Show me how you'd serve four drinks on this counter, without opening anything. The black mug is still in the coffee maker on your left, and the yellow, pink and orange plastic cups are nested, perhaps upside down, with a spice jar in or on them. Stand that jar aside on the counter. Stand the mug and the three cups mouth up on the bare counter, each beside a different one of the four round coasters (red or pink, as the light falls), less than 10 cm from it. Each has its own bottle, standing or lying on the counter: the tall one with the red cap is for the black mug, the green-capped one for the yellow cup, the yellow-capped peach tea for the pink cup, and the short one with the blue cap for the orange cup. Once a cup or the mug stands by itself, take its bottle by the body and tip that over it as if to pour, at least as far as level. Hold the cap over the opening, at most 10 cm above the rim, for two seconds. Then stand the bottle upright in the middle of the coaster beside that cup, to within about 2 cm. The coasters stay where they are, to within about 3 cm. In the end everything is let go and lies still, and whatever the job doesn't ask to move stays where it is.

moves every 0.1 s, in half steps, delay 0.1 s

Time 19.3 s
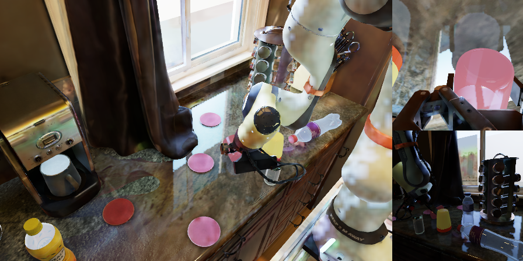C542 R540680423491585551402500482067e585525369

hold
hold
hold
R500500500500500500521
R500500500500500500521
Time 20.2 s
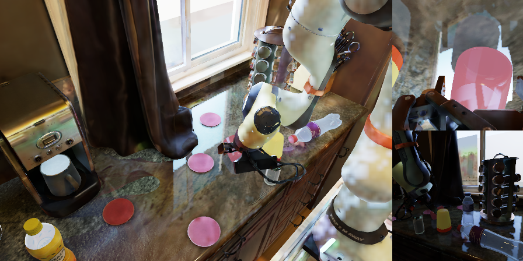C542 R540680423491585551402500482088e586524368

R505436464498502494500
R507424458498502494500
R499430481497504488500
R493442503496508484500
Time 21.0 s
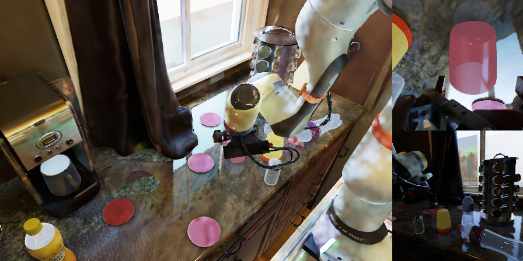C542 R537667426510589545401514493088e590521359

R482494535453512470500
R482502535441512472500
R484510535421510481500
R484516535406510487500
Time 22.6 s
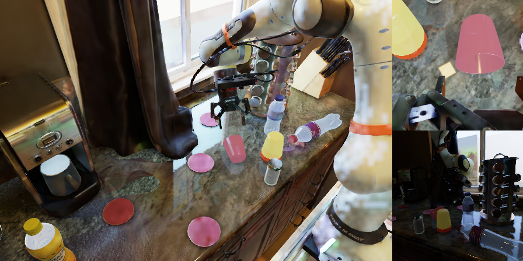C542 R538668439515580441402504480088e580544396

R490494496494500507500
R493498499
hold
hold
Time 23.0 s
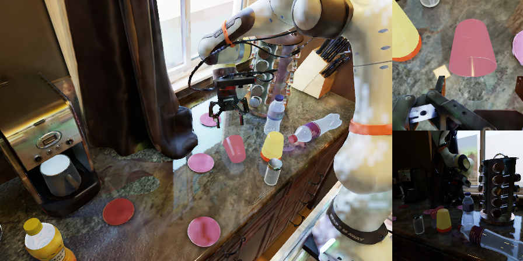C542 R536667438512578439402500480088e579544397

hold
R504500500
hold
hold
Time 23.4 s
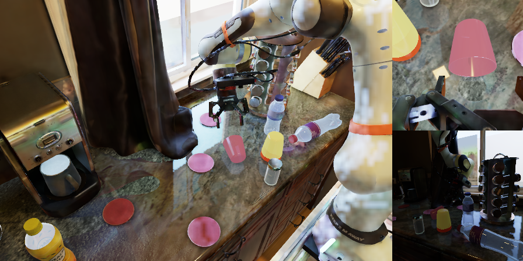C542 R536667439512578439402499480088e579544397

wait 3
R507522480
R514546460501502497500
R516562448
R513570447
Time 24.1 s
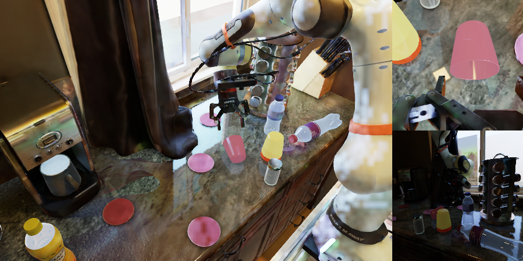C542 R537669436513577438402500480088e579545397

R509558458
R505542470
R501526482
R499514492
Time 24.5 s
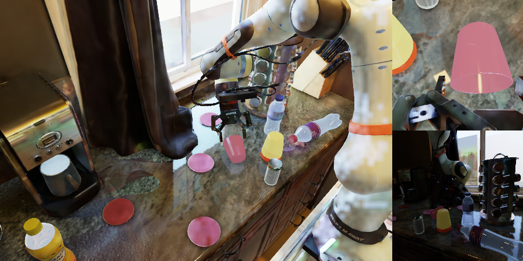C542 R539677430513577437402501480088e579545397

R498510496505500502500
R499508498
R499508498
R499508498
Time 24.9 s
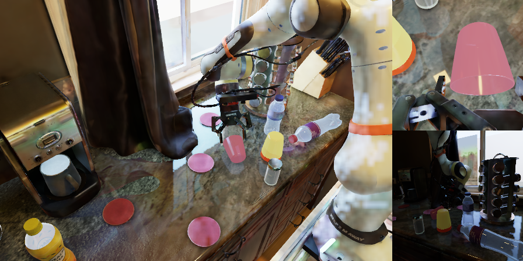C542 R539678430513577437402501480088e579545397

R498506496
R500502496
R500498496
R501494497
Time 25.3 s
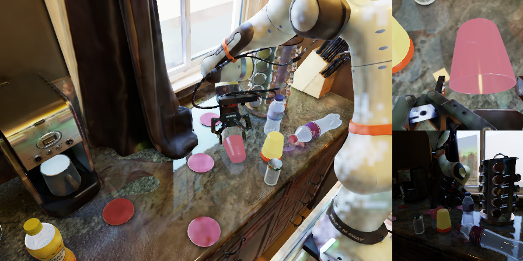C542 R539679429512578438402500480088e579545397

R502492499
R500494500
hold
hold
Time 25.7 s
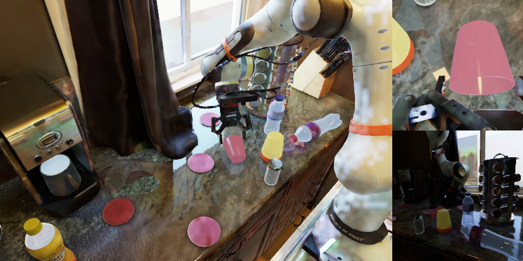C542 R539678429512578439402500480088e579544396

hold
hold
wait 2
R501502502500500500460
R501502502500500500460
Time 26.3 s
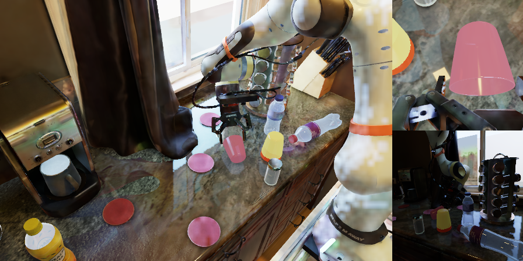C542 R539678429512578439402500480087e579544396

R501502502500500500460
R501502502500500500460
R499472498500500500460
R497442497498500501460
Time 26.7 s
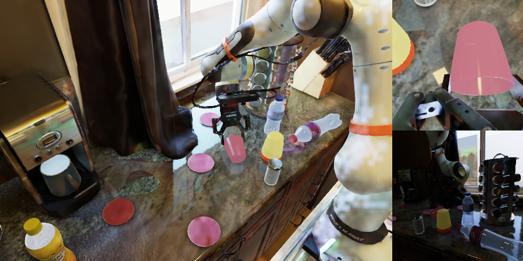C542 R539678429512578439402500480076e579543396

R489418483514506488490
R483400468530510473490
R475402445555518456490
R476414430579522444490
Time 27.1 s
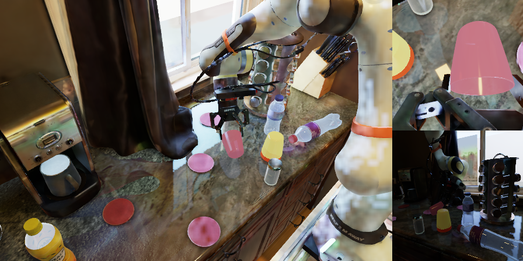C542 R535668428516583447402510486076e579537387

R479434422594522449490
R485448420599520457490
R495460424600518470490
R498466432600516481490
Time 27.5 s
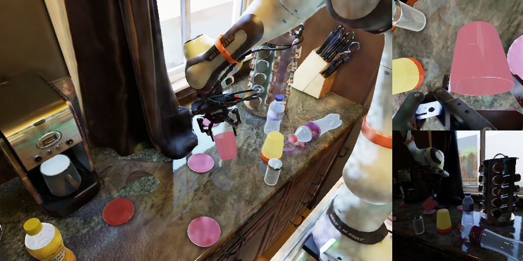C542 R528660416535593486407536506076e580526367

R500472437599514494490
R498476442597510504490
R497480445592506514490
R495482446589502522490
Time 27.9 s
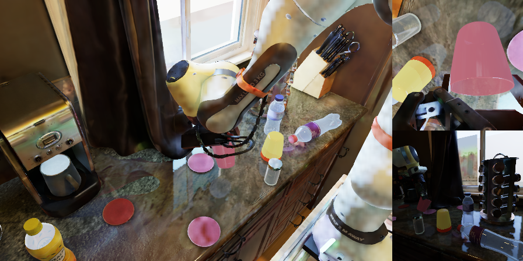C542 R527658407539589524409533525076e584521355

R496490452580498528490
R495498457571492531490
R493514468553488528490
R494526479538484523490
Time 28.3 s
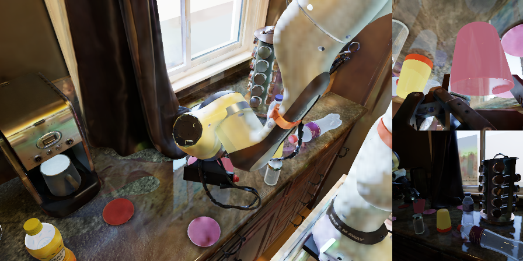C542 R527659398529576558406512532076e586520348

R491538493520478518490
R487550501508474510490
R486544503502478506490
R485534506502484504490
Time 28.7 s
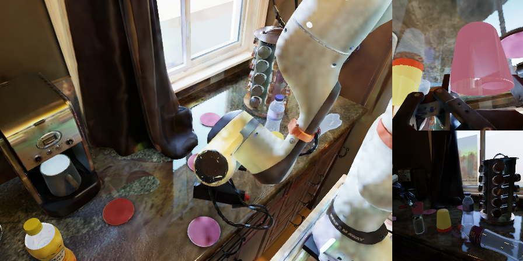C542 R528664396517571568403502522076e585520348

R483520507502490504490
R481510508502494506490
R481504508502496506490
R482502509500498506490
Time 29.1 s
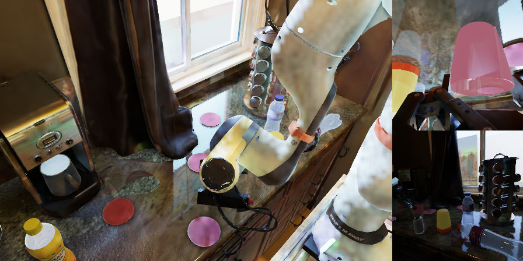C542 R528667395515571569402503518076e582521350

R484500509500498506490
R484500509500498506490
R486500508
R489500505
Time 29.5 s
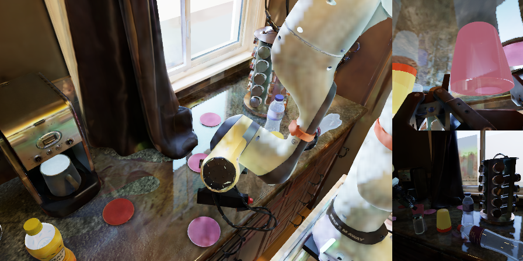C542 R527668396513571569401501517076e582521350

R490500502
R494500500
R495502498
hold
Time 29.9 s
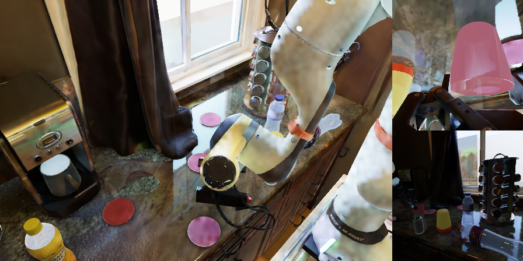C542 R526667397512571569401500517076e582521350

hold
hold
hold
hold
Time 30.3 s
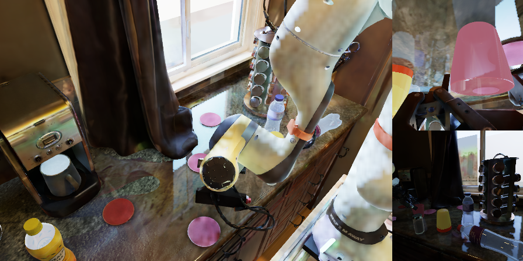C542 R526668396512571569401500517076e582521350

hold
hold
R501498502502500499514
R501498502502500499512
R501498502502500499512
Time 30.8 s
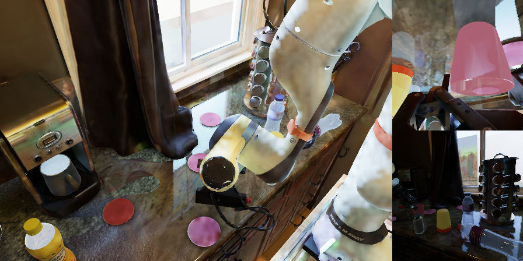C542 R525668396512571569401500517081e582521350

R501498502502500499507
R499476481
R494456459
R496432443498496490500
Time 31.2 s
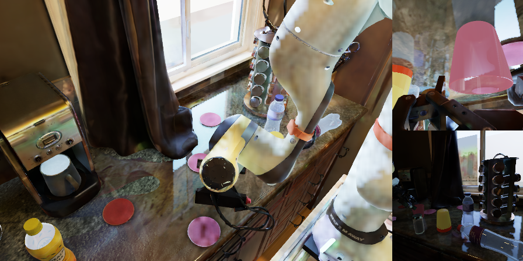C542 R525667395511571569401500517088e583521349

R500414435499490481500
R515412457493480462500
R528418480489472446500
R548434511479466428500
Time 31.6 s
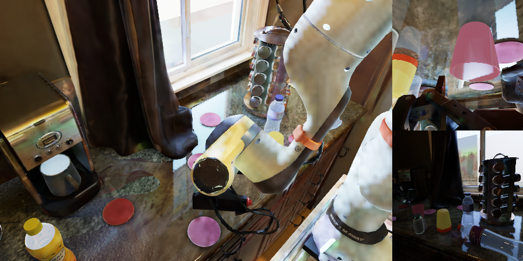C542 R524657387517571568401514509088e589519343

R559446532470462415500
R566460546458460409500
R569470554451460406500
R572478559440462406500
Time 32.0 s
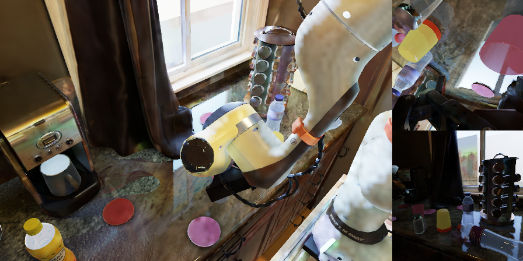C542 R532651393532569565414550489088e593518341

R574486560433462404500
R576502560422460404500
R576518560415460403500
R575538556407460404500
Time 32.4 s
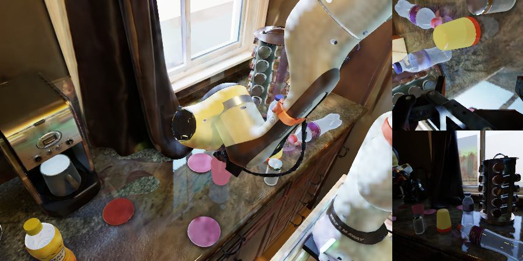C542 R544648404553566554452575455088e590519346

R570552556401462406500
R567566553396462411500
R565572553393464414500
R557570550402466424500
